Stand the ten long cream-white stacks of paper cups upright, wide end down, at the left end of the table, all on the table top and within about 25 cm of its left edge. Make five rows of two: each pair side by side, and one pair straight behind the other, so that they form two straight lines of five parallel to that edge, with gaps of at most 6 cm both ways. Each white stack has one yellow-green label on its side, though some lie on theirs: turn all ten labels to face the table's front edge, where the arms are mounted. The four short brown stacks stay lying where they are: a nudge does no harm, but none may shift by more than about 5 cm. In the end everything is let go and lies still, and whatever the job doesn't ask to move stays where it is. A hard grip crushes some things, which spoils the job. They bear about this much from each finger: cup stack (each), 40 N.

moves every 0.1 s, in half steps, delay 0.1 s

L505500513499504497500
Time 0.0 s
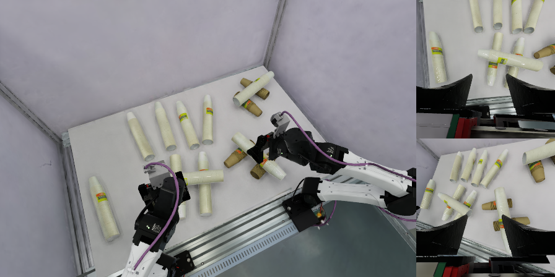C559 R539697362436546562576530557086 L461701324475559576594496534086

L510500527497508492500
L500508551493510488500
L487506574492508483500
L463512602488506479500
L451512623488506474500
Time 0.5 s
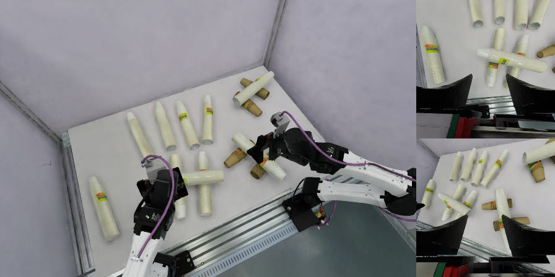C559 R539697362436546562576530557086 L458708330478570568593494536086

L436518636488506470500
L431520640489508468500
L431524640490510464495
L430526639490510464495
L431528636494510462500
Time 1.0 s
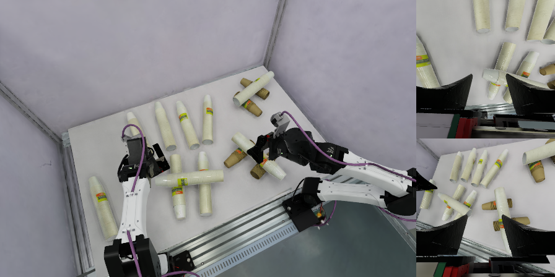C559 R539697362436546562576530557086 L441718353491585553588482544082

L430530629492510461500
L433534619492510461500
L434536611494508462500
L440534598497506463500
L446532590499506464500
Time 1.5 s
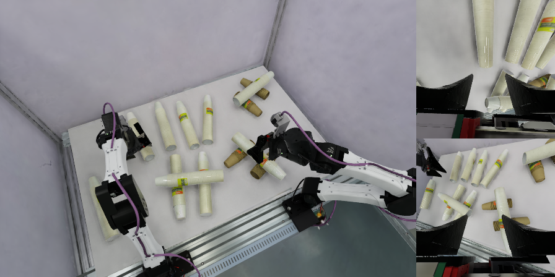C559 R539697362436546562576530557086 L424728380509587548582466546082

L452524579503504470500
L457520573508504475500
L468514553508504479500
L475508543510504485500
L485500528508504488500
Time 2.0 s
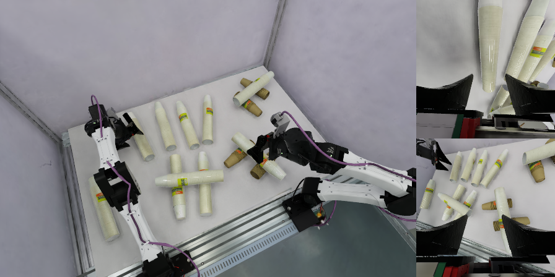C559 R539697362436546562576530557086 L413734396518583552577455545082

L490496517506504492500
L497492507505504494500
L500492500504502495500
L500494496503502495500
L500494496503502495500
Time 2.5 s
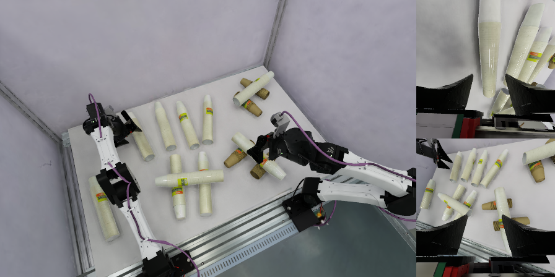C559 R539697362436546562576530557086 L413736398520583552576453545082

L497482501506502496500
L497482501506502496500
L496482500506502496500
L496482500506502496500
L496482500505502498500
L496482500505502498500
L496482500505502498500
L496482500505502498500
L496482500505502498500
L496482500505502498500
L497482501
L496484503
L498486504
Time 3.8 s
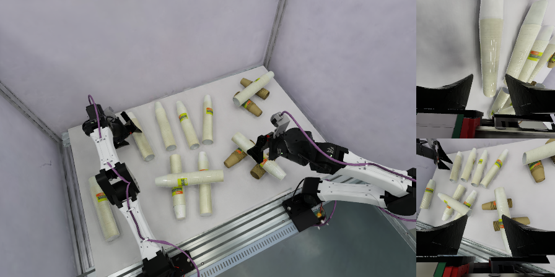C559 R539697362436546562576530557086 L412735398521582553575452544082

L501490503
hold
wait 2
L512502508504502500500
L522502515506504501500
L525522523506504501500
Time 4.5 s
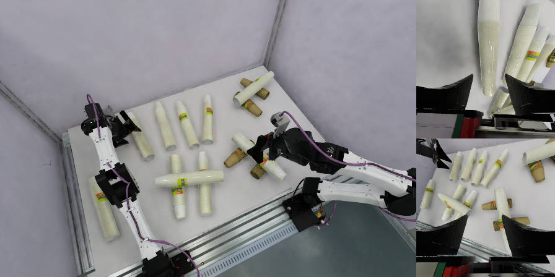C559 R539697362436546562576530557086 L412737398522582553575451544082

L522526533506502501500
L517514539509502504500
L520516536508502502500
L523532531504500500500
L524546525501500498500
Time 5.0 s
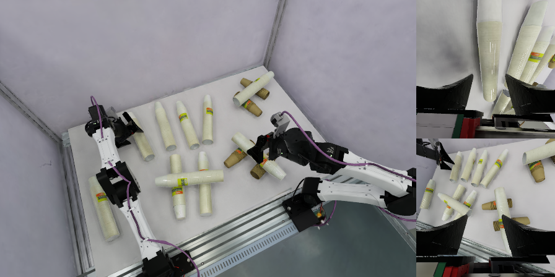C559 R539697362436546562576530557086 L414739400522581555576451542082

L525554523499498497485
L527560522496498498485
L525556518496498498472
L519550516496498498481
L515540510498498499471
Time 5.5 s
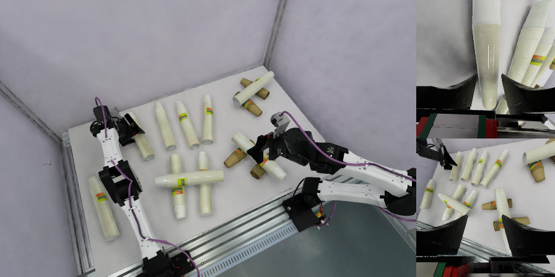C559 R539697362436546562576530557086 L416743403522580556576450541051

L510534507498498499482
L510532507498498499485
L510530507497498501488
L510530507497498501488
L510530507497498501488
L510530507
L510530507
L505502504
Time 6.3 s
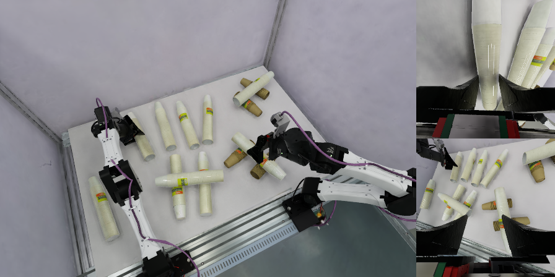C559 R539697362436546562576530557086 L416744403523579556576449541046

L499476502501498503490
L475466482492494512490
L454462461486488520490
L444454436471480542490
L446450417458476560490
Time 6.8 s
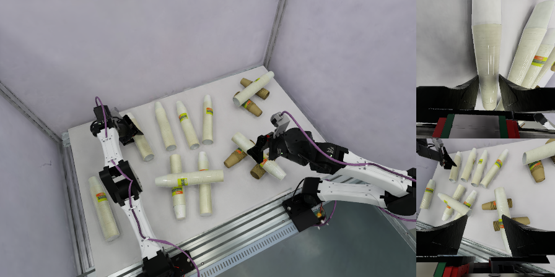C559 R539697362436546562576530557086 L414743401518583553577454544046

L446438395449470575490
L447430387445468583490
L464428390446472587490
L466426393447472588490
L469440392448474586490
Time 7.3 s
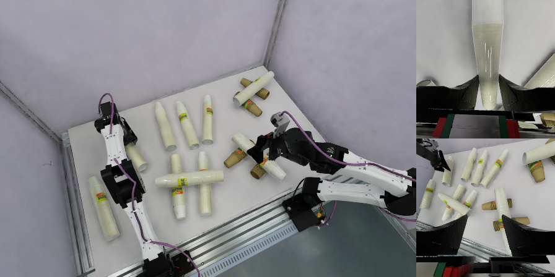C559 R539697362436546562576530557086 L407739384475594523579506561046

L468450390450472583490
L470462400456476570490
L474466415462480562490
L478464439474486545490
L484466455481490535490
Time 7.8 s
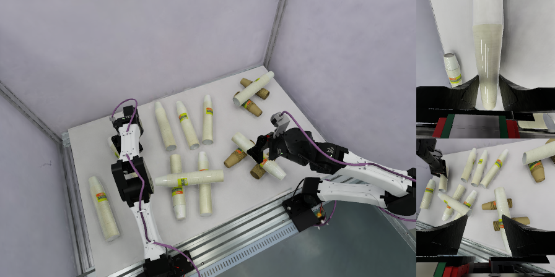C559 R539697362436546562576530557086 L406741370444583495566547559046

L486466469488494525490
L488468474492496521490
L491470478493496519490
L492470481494496517490
L491464487497496516490
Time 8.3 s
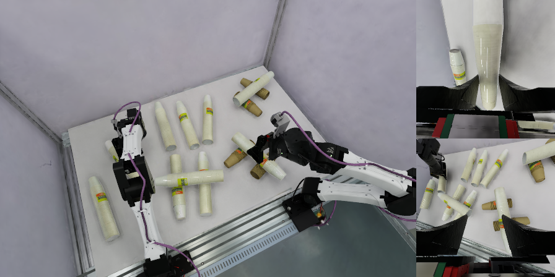C559 R539697362436546562576530557086 L406741367441580491563553558046

L492464489497498516490
L492464489498498514490
L492464489498498514490
L492464489498498514490
L492464489498498514490
L492464489498498514490
L494466490498498514490
L494468493499498511490
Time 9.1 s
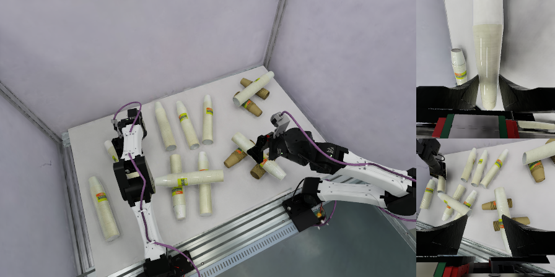C559 R539697362436546562576530557086 L405740366438578489561556557046

L494472495503498508490
L495474497504498506490
L494476499504498506490
L495478497502498505490
L495478497
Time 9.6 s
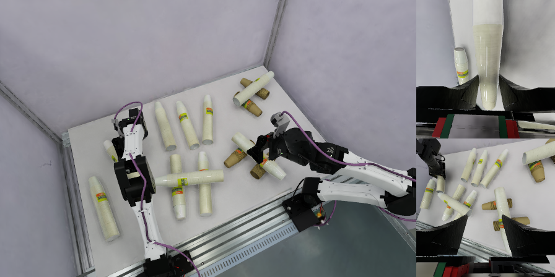C559 R539697362436546562576530557086 L405739366437577489559557557046

L496480500
L495480502
L495480502505500504490
L495480502505500504490
L495480502505500504490
L496480500
L496480500
L496482500
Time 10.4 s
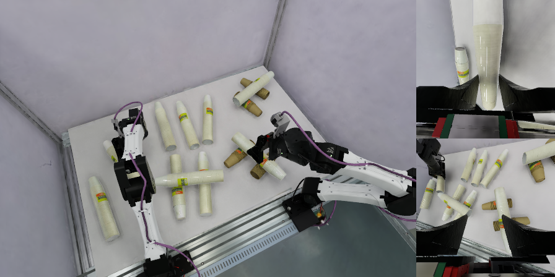C559 R539697362436546562576530557086 L405738366436576489559558557046

L498488499
L498496499
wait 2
L499506502496500503490
L498514504496500505490
L500524504491500509490
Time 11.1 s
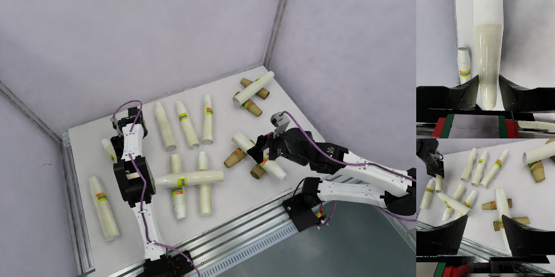C559 R539697362436546562576530557086 L404736366435575489558558557046

L502536505487500514490
L502548505484498515490
L501562503482498514490
L499570493481498507490
L498566486483498503490
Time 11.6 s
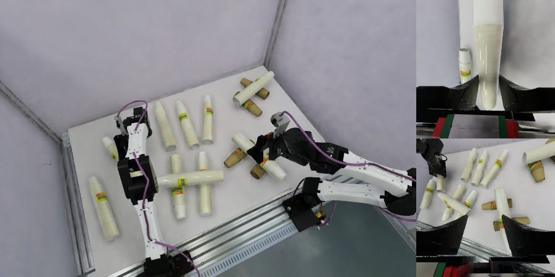C559 R539697362436546562576530557086 L405739367430570487554564555046

L497550488486498502514
L497544488488498501508
L497546488487498500505
L499546488487498498500
L502548487487498498500
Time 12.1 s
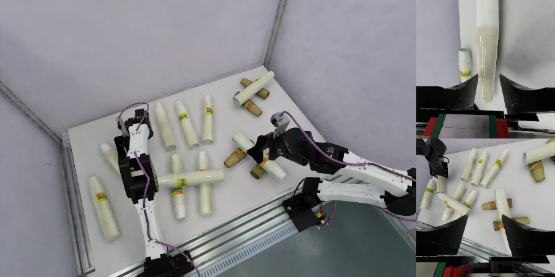C559 R539697362436546562576530557086 L405739367428568486552566554053

L502548490488498497500
L502550490488498497500
L504544495490498498508
L506538501493498497508
L511534496491498496512
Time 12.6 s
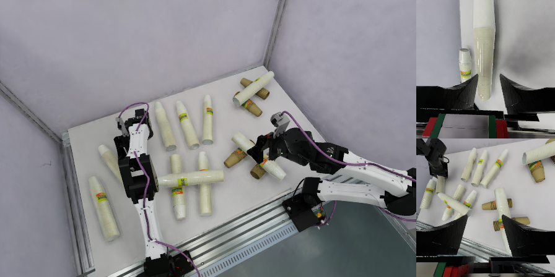C559 R539697362436546562576530557086 L404739367428568486552566554060

L515530492486498496507
L528518482480496495505
L538506476476496495500
L557506507490502469500
L571512538504508444500
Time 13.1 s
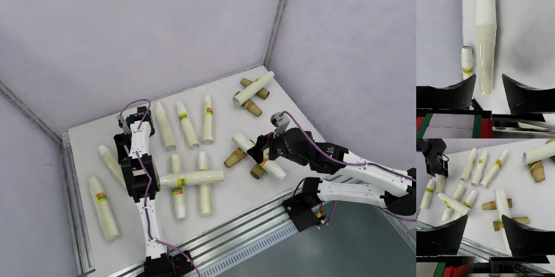C559 R539697362436546562576530557086 L408734367428568485552567553066

L549516537520508421500
L525520516523508405500
L505534485520510397514
L484520477530506395514
L482502478542506396510
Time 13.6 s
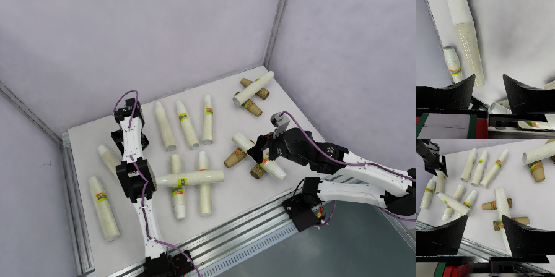C559 R539697362436546562576530557086 L411734369466594495574530560080

L493492492553508397500
L500494500557508403500
L498498499557506408500
L498508495549504419500
L498510495543500432500
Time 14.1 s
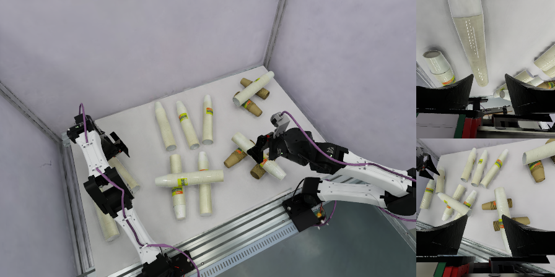C559 R539697362436546562576530557086 L403732362515597519571476566080

L501508503535502450500
L507510508527502462500
L511508514521504474500
L517512515517506479500
L517516515513506482500
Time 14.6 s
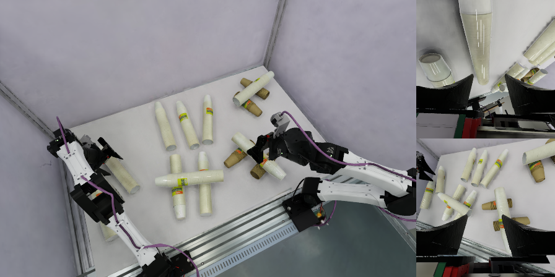C559 R539697362436546562576530557086 L400731359528591530564459565080

L516514514512504484500
L513512515511504485500
L511512514511504485500
L511510514511504485500
L511510514511504485500
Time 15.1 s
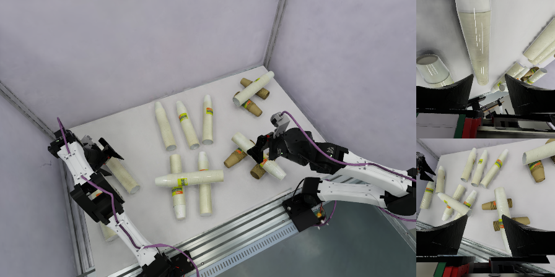C559 R539697362436546562576530557086 L401732359529591530564458565080

L511510514511504485500
L511510514511504485500
L511510514511504485500
L513510515511504485500
L513510515511504485500
L511510514510504487500
L509512513510504487500
L509512513508502488500
L509512513508502488500
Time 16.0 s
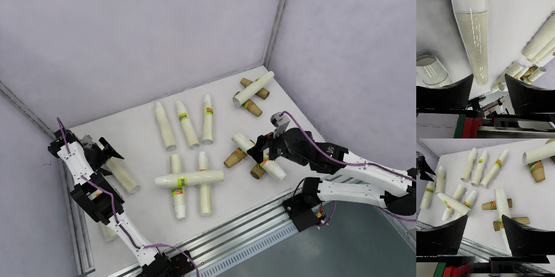C559 R539697362436546562576530557086 L401731360530590531564456563080

L510512511508502488500
L510512511508502488500
L508512511508502488500
L510512511508502488500
L510512511508502488500
L510512511508502488500
L510512511508502488500
L511512510506502487500
L509512509505502489500
L506514505504502491500
L505516504502502492500
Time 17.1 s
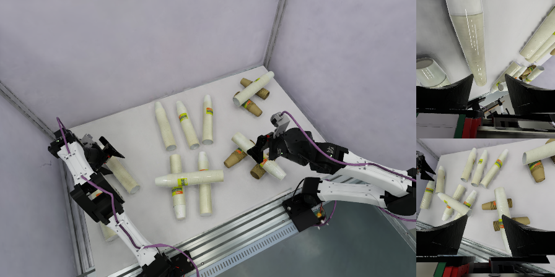C559 R539697362436546562576530557086 L402731361532589534564454562080

L503516504502500492500
L504516502502500492500
L504516502501500494500
L496518498496500505490
L490518493491500514490
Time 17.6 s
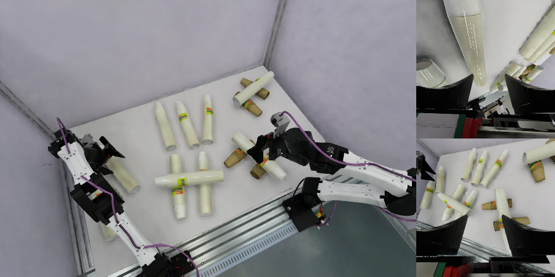C559 R539697362436546562576530557086 L402731361533588534563453561078

L487532485481498526493
L484544477472496535500
L504544482475500530500
L518536495485502522500
L517524501492500512500
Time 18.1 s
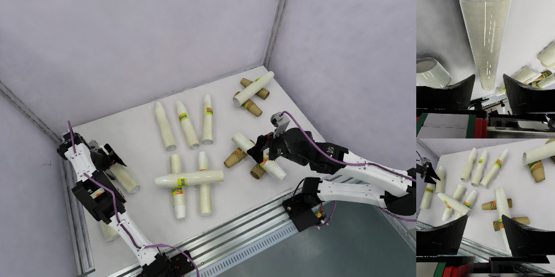C559 R539697362436546562576530557086 L403742356523595519569470565071

L508518502497498507500
L500518504497496505500
L500524504
L504526506499496502491
L506528507499496502491
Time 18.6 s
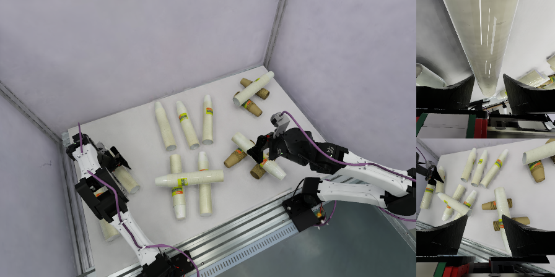C559 R539697362436546562576530557086 L405747356522596517570472566069

L505526509499496502480
L505526509499498502486
L505526509500498500474
L506522507498498499482
L507522508498498499484
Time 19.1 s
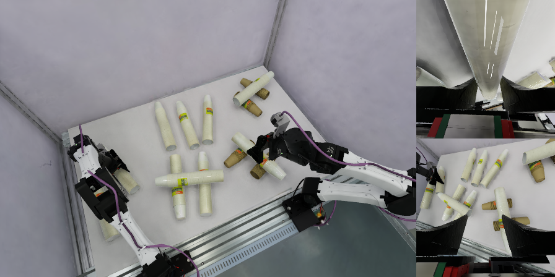C559 R539697362436546562576530557086 L405748356521596517570473566049

L507522508500498500485
L507522508500498500486
L507522508498498499486
L507522508
L507522508
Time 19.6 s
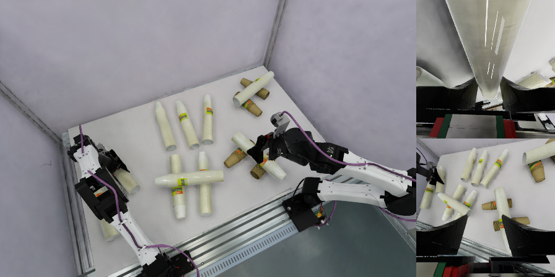C559 R539697362436546562576530557086 L405748356520596517570473566048

L506494510500498500490
L505466509502498501490
L489450510502498510490
L474434512503496517490
L446410543512496545490
L427392570518496570490
L421382589523494588490
L416376602528492600490
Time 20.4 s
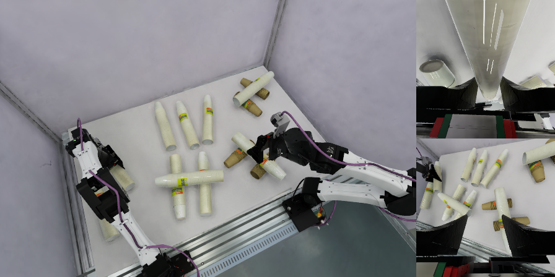C559 R539697362436546562576530557086 L398740361499598519575488565048

L412372607533484604490
L405372603536476606490
L405374597540466603490
L408374591543458600490
L415384590550452596490
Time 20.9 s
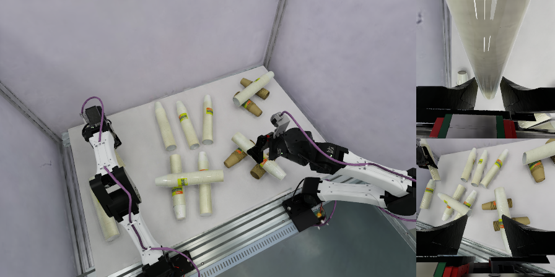C559 R539697362436546562576530557086 L388726378448580530571521567048

L422392589555448595490
L434400584561446586490
L444406577565444582490
L454426569568446572490
L462448557568448563490
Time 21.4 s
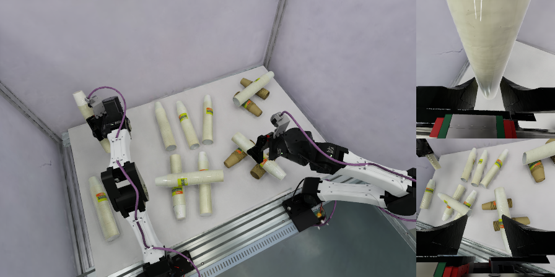C559 R539697362436546562576530557086 L379712394412536532542526587048

L472472544562454551490
L478478536561460544490
L483484527553466534490
L487484523547472527490
L490480515538480518490
